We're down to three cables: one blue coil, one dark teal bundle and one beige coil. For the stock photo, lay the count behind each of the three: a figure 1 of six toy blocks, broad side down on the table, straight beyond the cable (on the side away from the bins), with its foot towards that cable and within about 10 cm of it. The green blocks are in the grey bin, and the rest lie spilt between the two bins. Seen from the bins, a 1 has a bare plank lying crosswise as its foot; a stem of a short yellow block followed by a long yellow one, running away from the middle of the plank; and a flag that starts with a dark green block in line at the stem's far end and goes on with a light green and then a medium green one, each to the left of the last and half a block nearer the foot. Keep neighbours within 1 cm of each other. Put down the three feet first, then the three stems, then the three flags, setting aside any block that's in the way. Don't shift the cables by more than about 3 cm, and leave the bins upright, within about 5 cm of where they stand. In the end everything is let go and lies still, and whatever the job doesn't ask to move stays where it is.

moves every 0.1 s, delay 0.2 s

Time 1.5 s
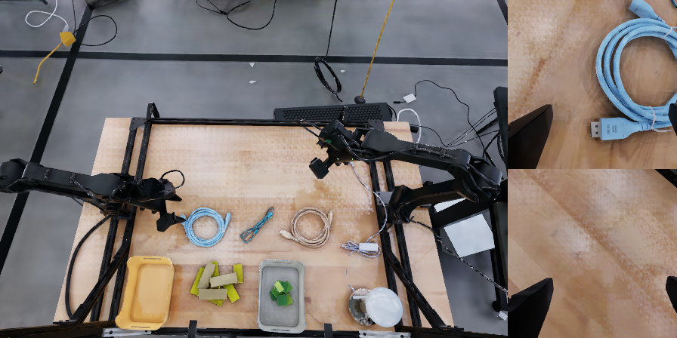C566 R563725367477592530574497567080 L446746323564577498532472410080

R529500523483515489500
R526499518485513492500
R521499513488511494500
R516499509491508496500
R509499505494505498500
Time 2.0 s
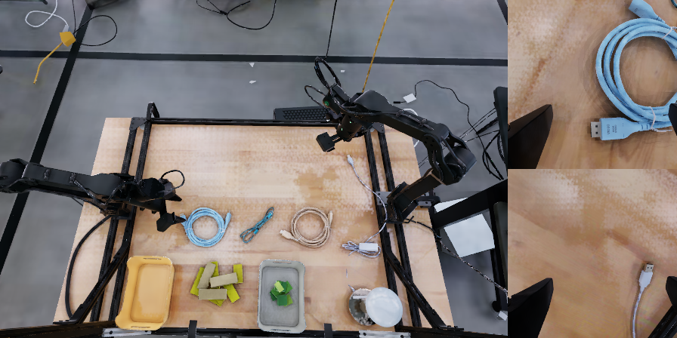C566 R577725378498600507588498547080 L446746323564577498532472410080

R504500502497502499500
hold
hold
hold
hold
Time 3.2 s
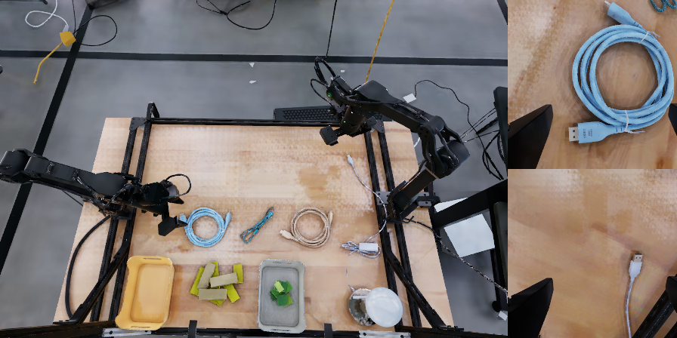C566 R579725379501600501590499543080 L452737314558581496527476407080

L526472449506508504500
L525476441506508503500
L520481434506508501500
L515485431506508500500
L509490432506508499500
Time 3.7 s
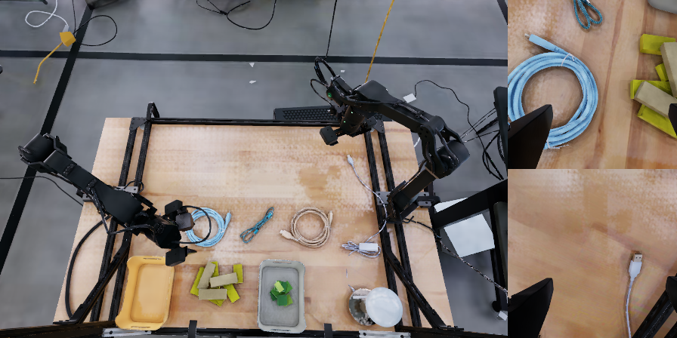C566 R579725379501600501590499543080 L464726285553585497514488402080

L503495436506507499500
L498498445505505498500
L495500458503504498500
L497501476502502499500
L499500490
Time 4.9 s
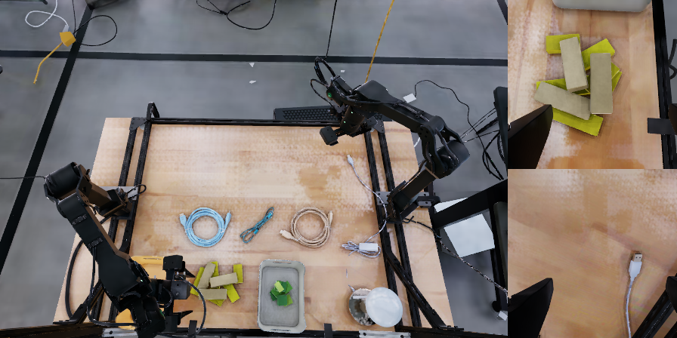C566 R579725379501600501590499543080 L464725257555584499503497400074

L502515501500500500472
L502516501500500500491
L502516501
L502516501
L501511500
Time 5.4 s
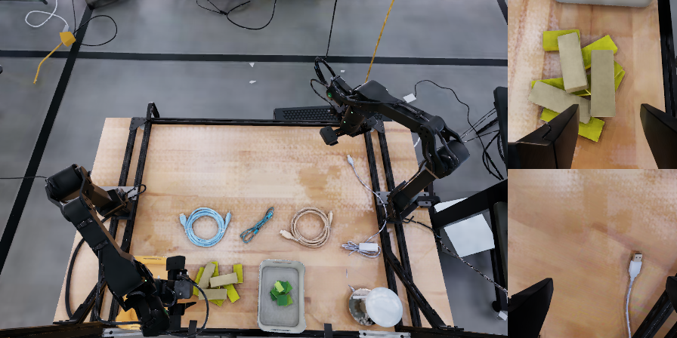C566 R579725379501600501590499543080 L465731258555583499504496400040

L501511501
L502514501
L502516501
L502516500501500501500
L502516501
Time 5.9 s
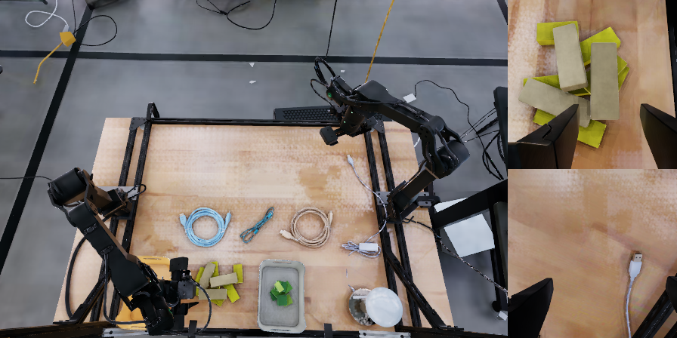C566 R579725379501600501590499543080 L466738258555583499504496400040

L502515501
L502510500
L504511501
L507511501
L504508501
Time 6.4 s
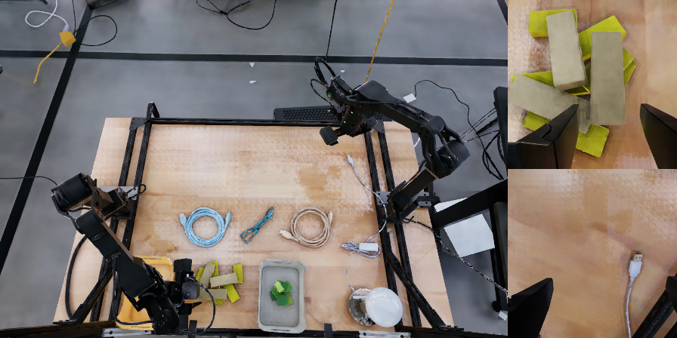C566 R579725379501600501590499543080 L467744258555584500504497400040

L503507500
L505508500
L505508500
L504507500
L502504501500499500475
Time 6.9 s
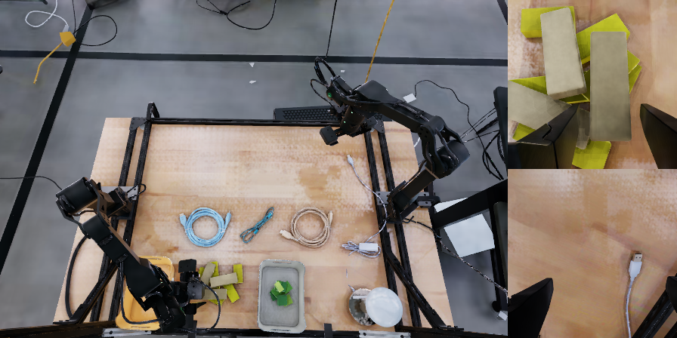C566 R579725379501600501590499543080 L470748258555584500504497400040

L501501500500500500475
L499500500500500500484
L499500500500500500487
L500500500500500500487
L500501501500500500487
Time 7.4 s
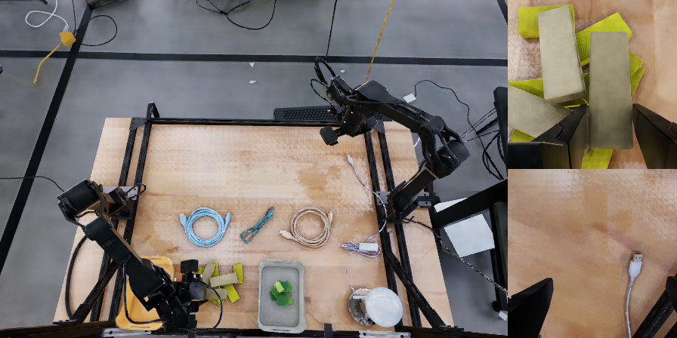C566 R579725379501600501590499543080 L470749258555584500505497400029

L499484501
L499466501
L506456505
L511457511
L515458517
L516458518
L510474511
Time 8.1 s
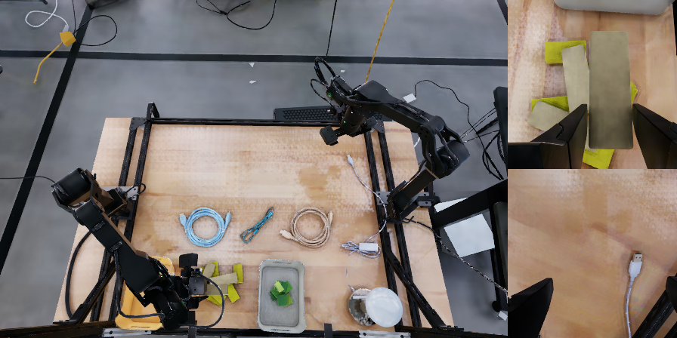C566 R579725379501600501590499543080 L474730262555584500505497400029

L504491503
hold
hold
hold
hold
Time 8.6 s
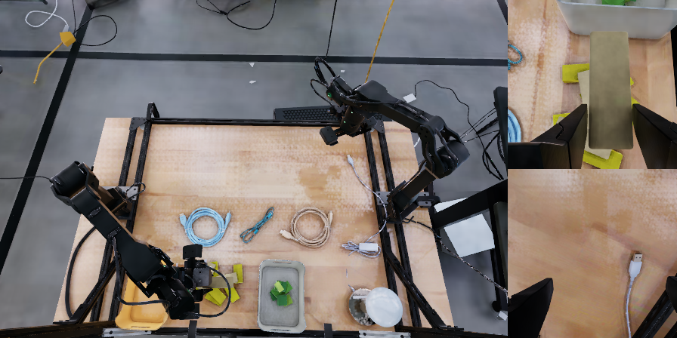C566 R579725379501600501590499543080 L476724264555584500504497400029

L504500501
L517502504
L535503509501500502490
L552506516501501503490
L565509526500501503490
L575513540
L580516553500502501490
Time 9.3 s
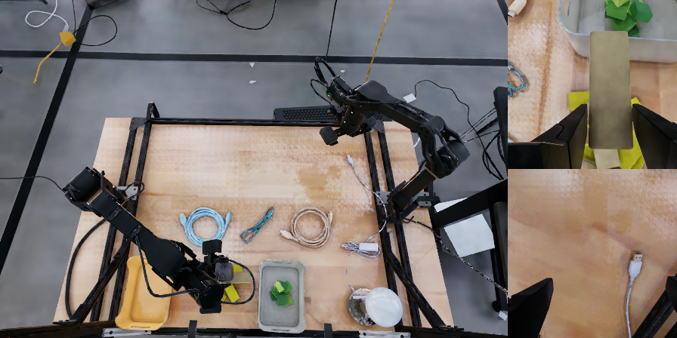C566 R579725379501600501590499543080 L496727271552586500505497400029

L581519567
L577522579500502499490
L568523588500503498490
L555525592501502497490
L542523589501502496490
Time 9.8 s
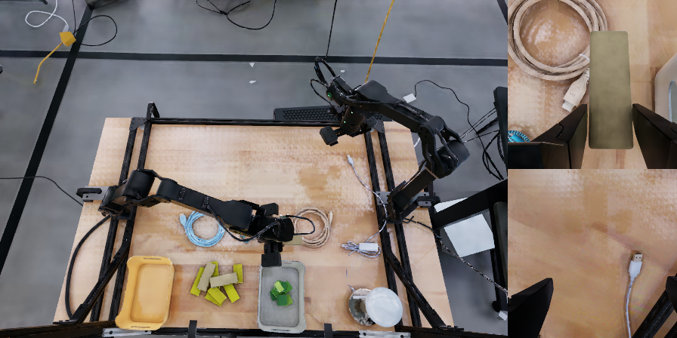C566 R579725379501600501590499543080 L537740311552586498502496400029

L530521576501502496490
L520515560502501497490
L510508536
L504502513
hold
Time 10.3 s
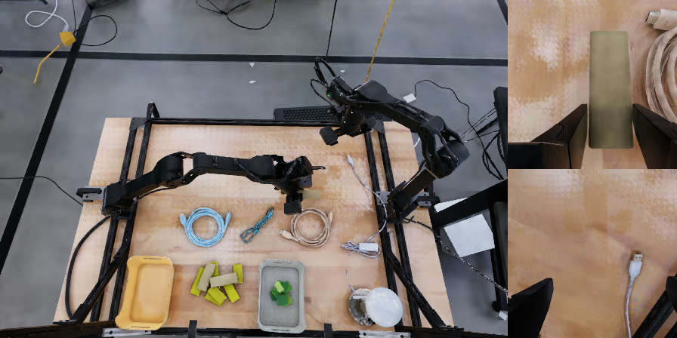C566 R579725379501600501590499543080 L548748341555583499501498400029

hold
hold
hold
hold
L501505500
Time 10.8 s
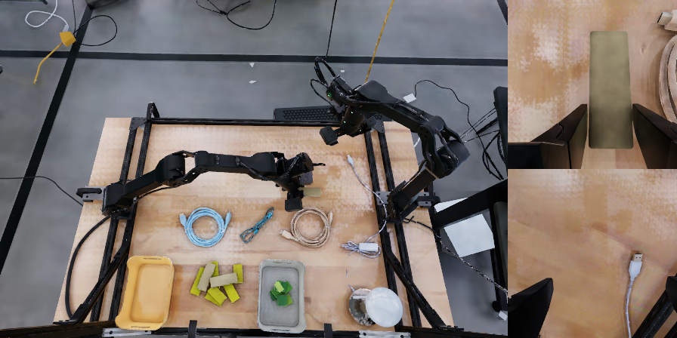C566 R579725379501600501590499543080 L548748341555583498500497400029

L501512500500501500490
L501517499
L501516499
L501512499
L500508500
L500505500
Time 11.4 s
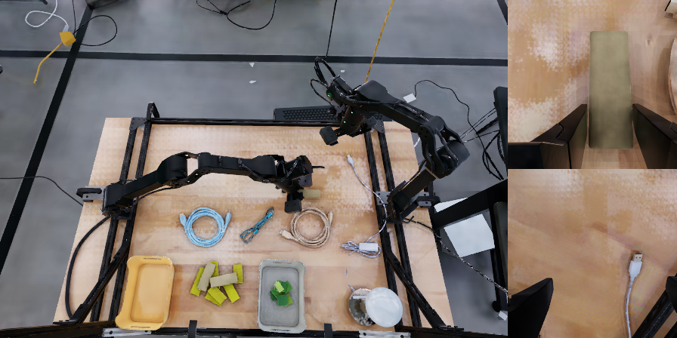C566 R579725379501600501590499543080 L549754341555583497499497400029

L500503500
L500502500500501500514
L500500500500501499510
L500500499500500500507
hold
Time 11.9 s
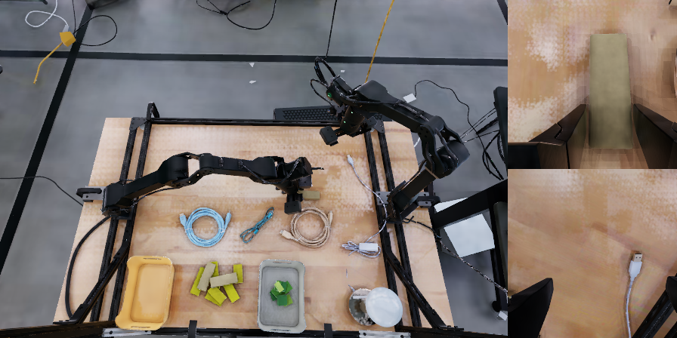C566 R579725379501600501590499543080 L549756340556583497498497400038

hold
hold
L499483500
L499465500
L493454493
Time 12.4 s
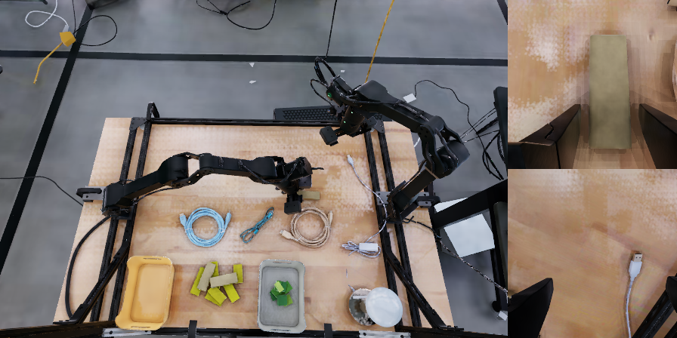C566 R579725379501600501590499543080 L548755340555584497498497400038

L487455485
L483458481
L482458480
L482457480
L481457480
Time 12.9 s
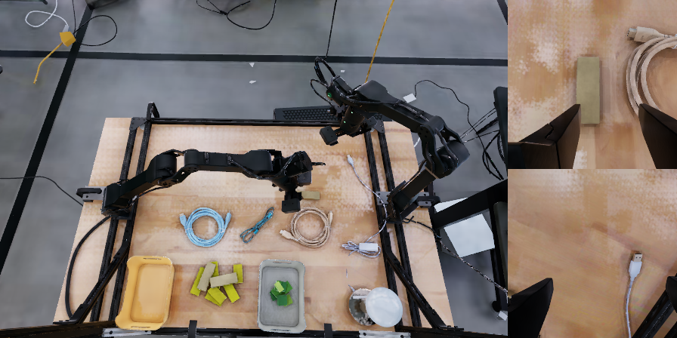C566 R579725379501600501590499543080 L543732334556583497498497400038

L489475487
L497491496
hold
hold
hold
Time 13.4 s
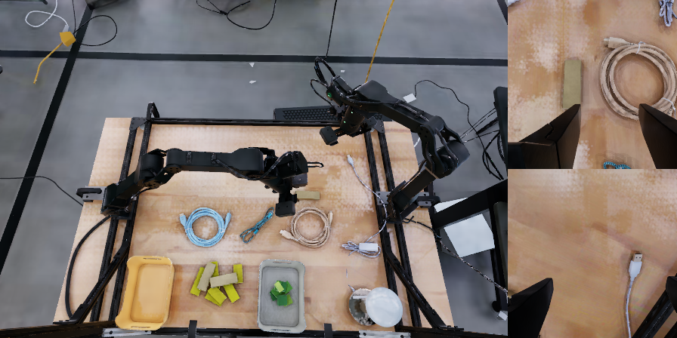C566 R579725379501600501590499543080 L539721329556583497499497400038

hold
L497502494498500502500
L491508476495500506500
L480515453491499512500
L467521434488498519500
L454524423488497524500
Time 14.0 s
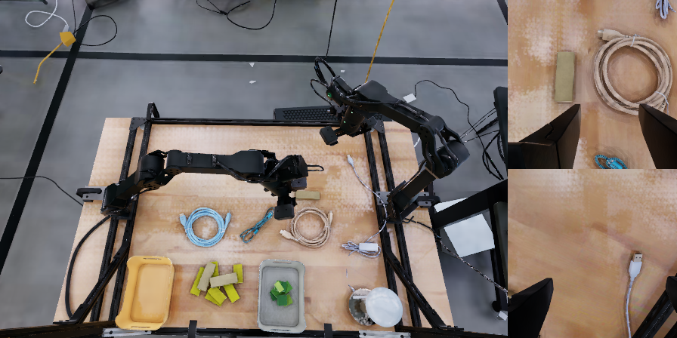C566 R579725379501600501590499543080 L535724320549587493500492400038

L443523419490495528500
L435519423493494530500
L430514432497493530500
L431509444501492527500
L438505456504493523500
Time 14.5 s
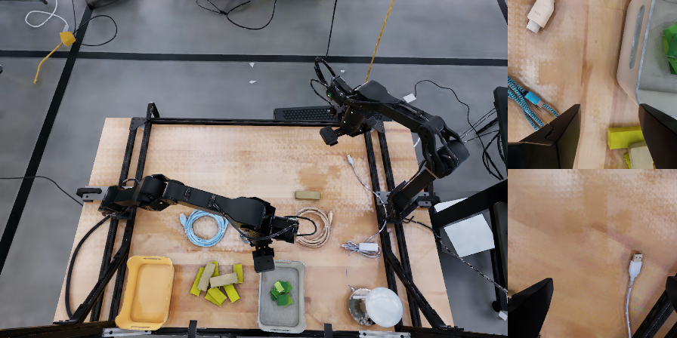C566 R579725379501600501590499543080 L502733280501599484518484403038

L452502470504494518500
L471500483503497510500
L489499494501499504500
L498500498
hold
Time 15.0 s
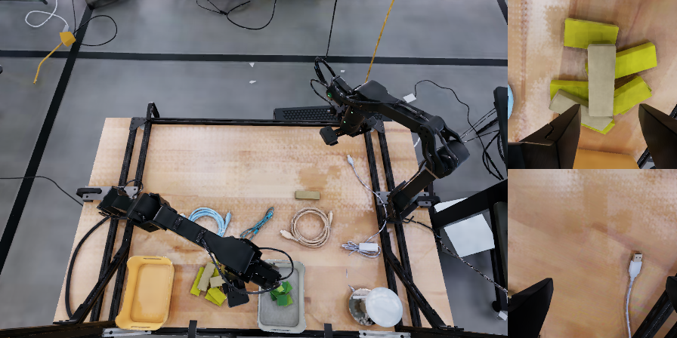C566 R579725379501600501590499543080 L485734269481597488527494404038

hold
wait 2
L498505500500500499500
L497511499499499498500
L496515499499499497500
L497515498499499497500
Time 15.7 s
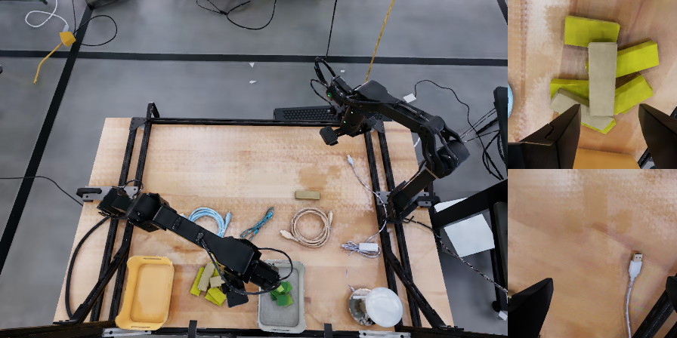C566 R579725379501600501590499543080 L484737269482598487527492404038

L497514499499500497500
L497514499
L496514499499499498500
L496514498499499497500
L497510499
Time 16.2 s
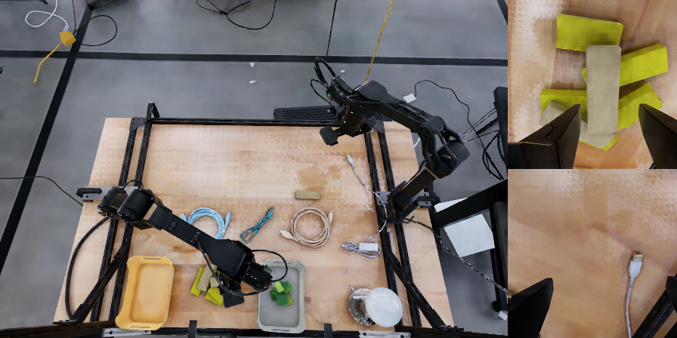C566 R579725379501600501590499543080 L483743268486598486527490404038

L499510499
L499512498
L499513499
L499513499
L499509499
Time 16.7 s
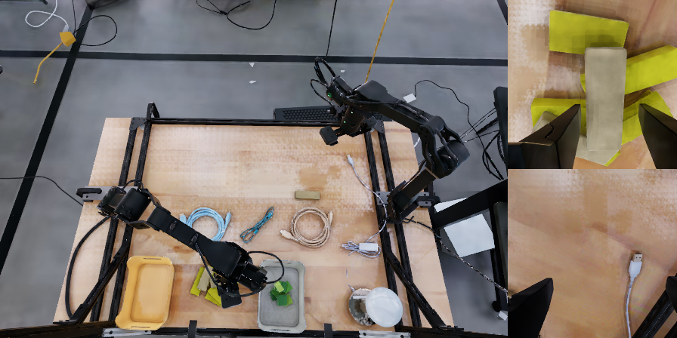C566 R579725379501600501590499543080 L482749267488598485527489404038

L499507499
L499504500500500500477
L500502500500500500477
L500501500500500501485
L501501501500499500487
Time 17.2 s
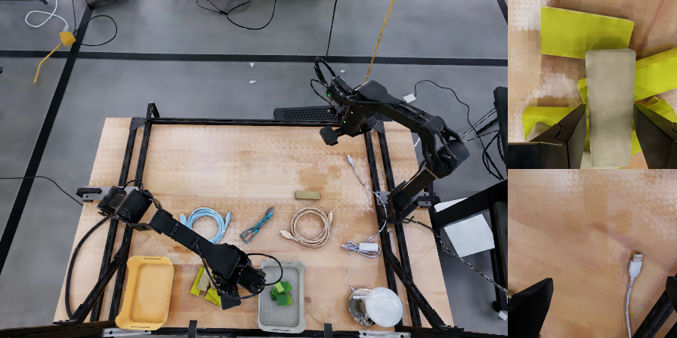C566 R579725379501600501590499543080 L481751267488598485527488404029

L500501501500500500487
L499501501500500500487
L499480500
L499461500
L501468500
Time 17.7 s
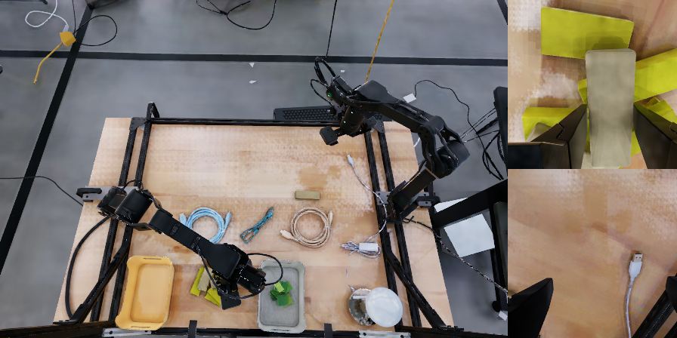C566 R579725379501600501590499543080 L482750267488598485527488404029

L501488500
hold
hold
hold
hold
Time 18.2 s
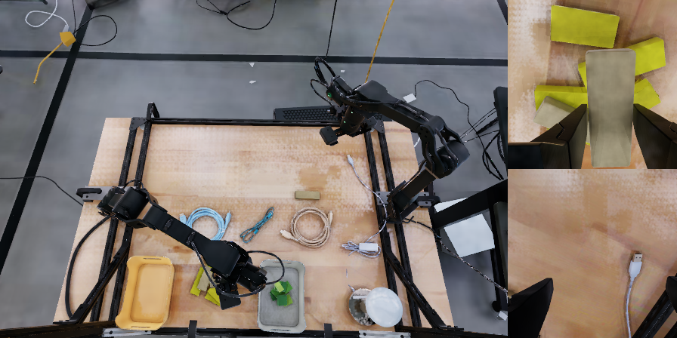C566 R579725379501600501590499543080 L482742267488598485527489404029

L503500503
L512501515501501498490
L524502529502504497490
L534504546502505496490
L539505559503507495490
L539507570504508495490
L535508577505508495490
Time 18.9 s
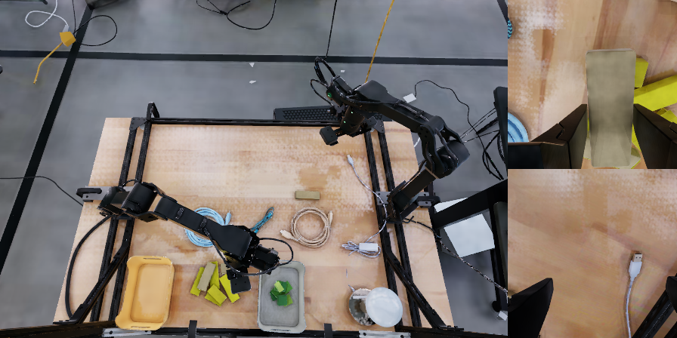C566 R579725379501600501590499543080 L496744287493599488519490402029

L529508582505508496490
L523507582506508497490
L517507577505508498490
L510505566505507499490
L505503551504505500490
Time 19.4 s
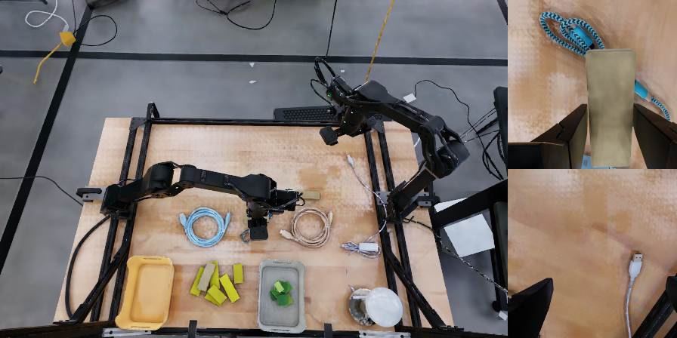C566 R579725379501600501590499543080 L508748326497600496505497400029

L502502529502503500490
L501501512
L501500502
hold
hold
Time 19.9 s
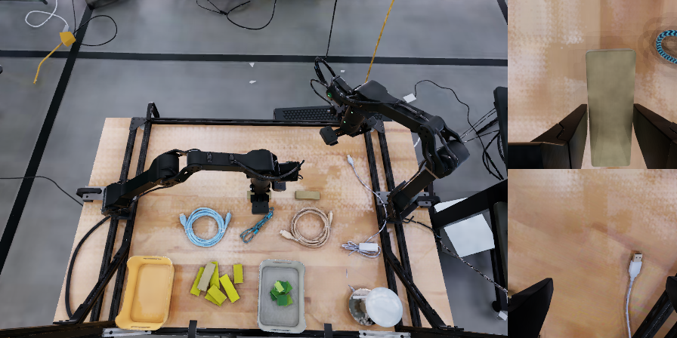C566 R579725379501600501590499543080 L509749337497600499501499400029

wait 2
L500506499500501499490
L500513499500502498490
L498516500
L499515500500502499490
L499508499
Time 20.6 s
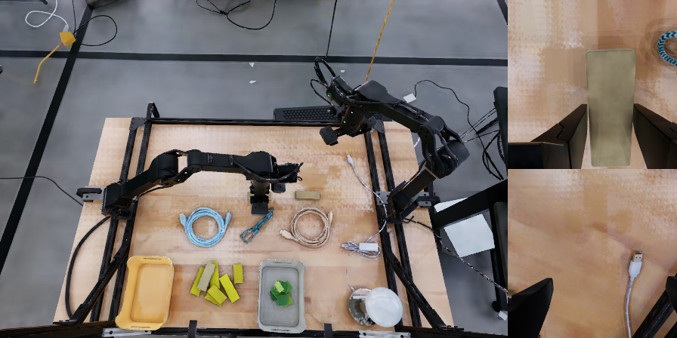C566 R579725379501600501590499543080 L509754337499600499499499400029

L499506500
L500505500
L500504500
L500503500
L499502500500500500514
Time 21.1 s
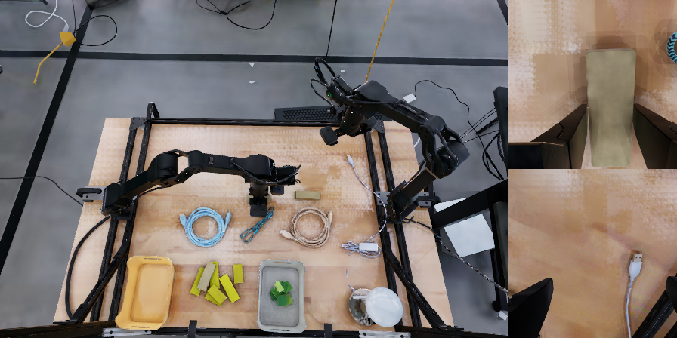C566 R579725379501600501590499543080 L509757337499600499498499400029

L500501500500500500510
L500501500500500500507
hold
hold
hold
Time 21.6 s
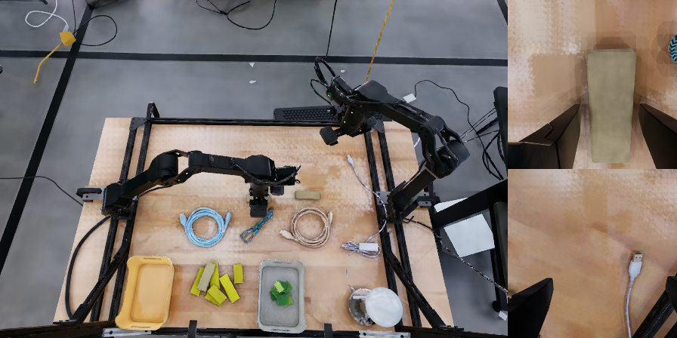C566 R579725379501600501590499543080 L509757337500600499498499400038

L499485500
L499470500
L497462495
L495461490
L496478492
L499492498
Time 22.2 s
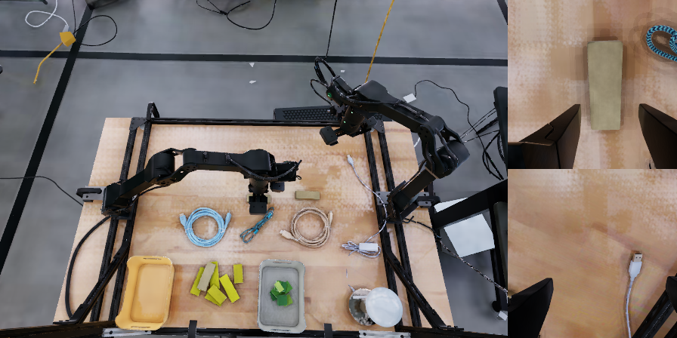C566 R579725379501600501590499543080 L508743334500600499498499400038

L500501501
hold
hold
hold
hold
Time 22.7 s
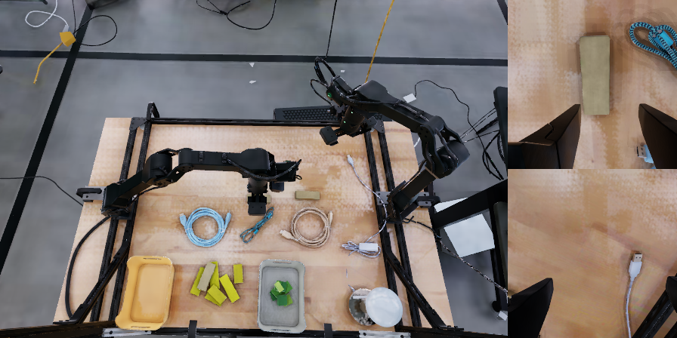C566 R579725379501600501590499543080 L507742334500600499498499400038

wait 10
L499500496500503501500
L497499485501510501500
L495497470502518501500
L491496456503527502500
L486496446504535502500
L480495439505541503500
L474495436506545503500
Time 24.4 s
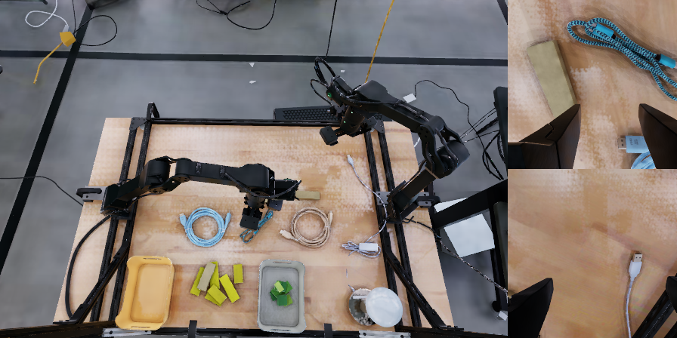C566 R579725379501600501590499543080 L503741315497600504456502410038

L469494435506547503500
L463494436506549504500
L460494441506549504500
L458495448506547503500
L459496456506543503500
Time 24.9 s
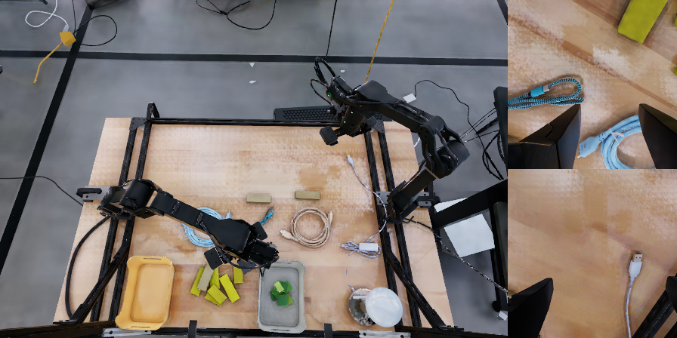C566 R579725379501600501590499543080 L485738284499599515404503472038

L463496464505538503500
L469496472505532503500
L475497480504524502500
L485498489502514501500
L494499496501505500500
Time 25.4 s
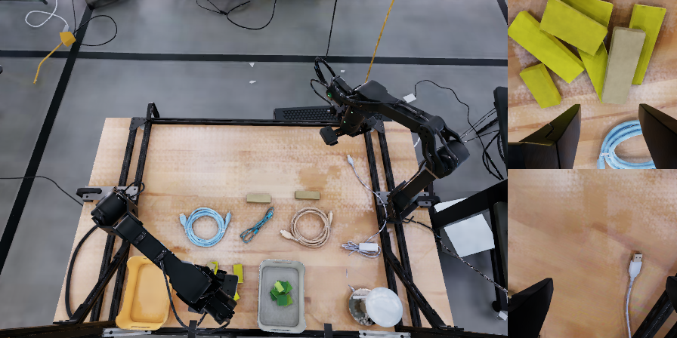C566 R579725379501600501590499543080 L469736268504598521404498528038

hold
hold
hold
hold
L501505502
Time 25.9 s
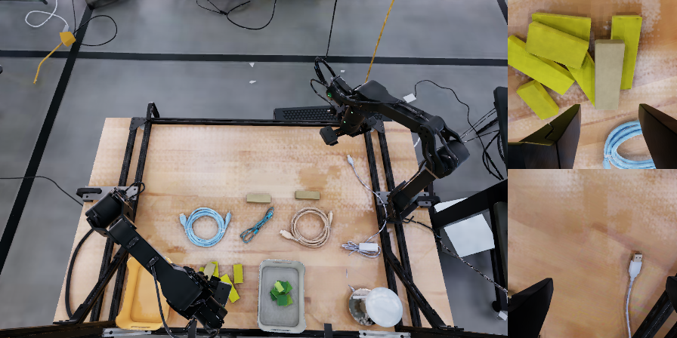C566 R579725379501600501590499543080 L469736268505598521405498531038

L500511502
L499516502
L499515502
L499515502
L500516503
L499516504
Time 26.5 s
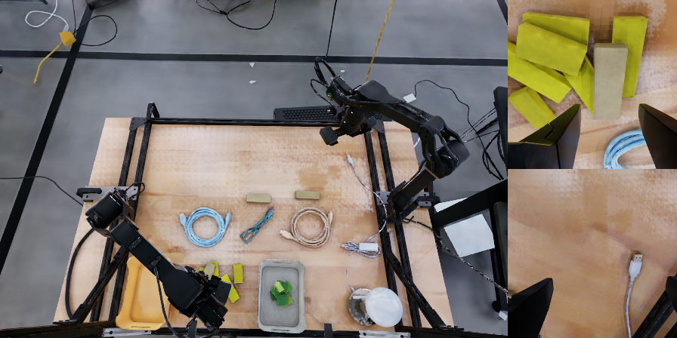C566 R579725379501600501590499543080 L468743269505598521405498530038

L499510502
L499510502
L501512502
L500509502
L500509502
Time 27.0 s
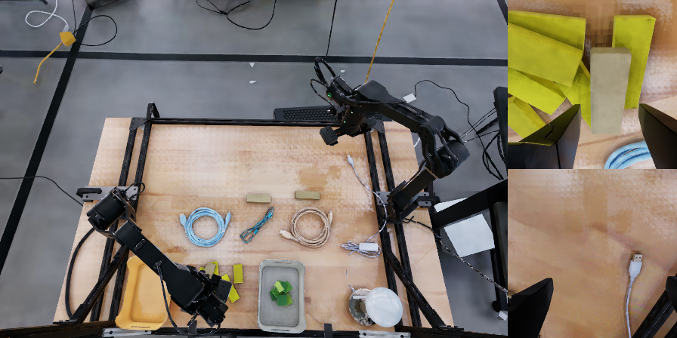C566 R579725379501600501590499543080 L468749270505598521405498530038

L501509502
L500510503
L501508502
L500504500500500501477
L500502500500500500477
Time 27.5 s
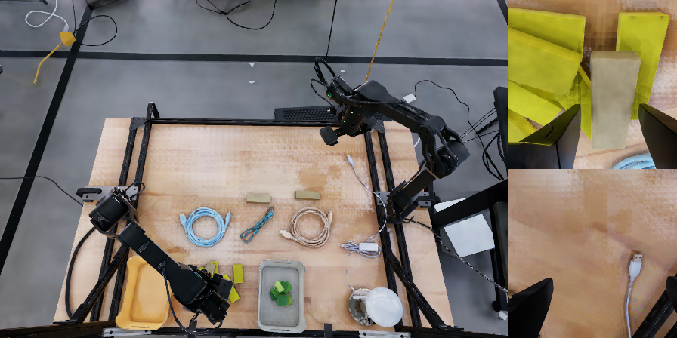C566 R579725379501600501590499543080 L469752271505598521405498530034

L499501500500500500485
L500501500500500500487
L500501500500500501487
L500500500500500500487
L500480501
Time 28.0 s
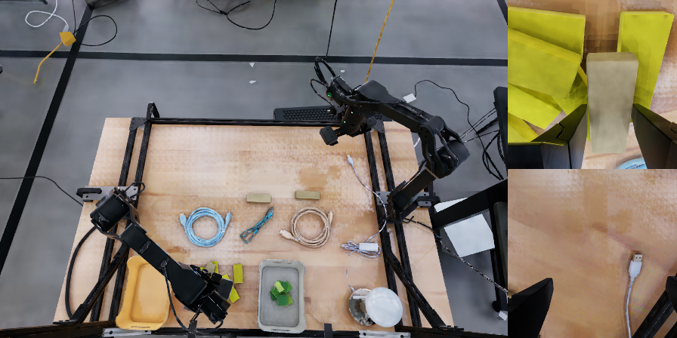C566 R579725379501600501590499543080 L469752271505598521405498530029

L499461501
L500469500
L500489500
hold
hold
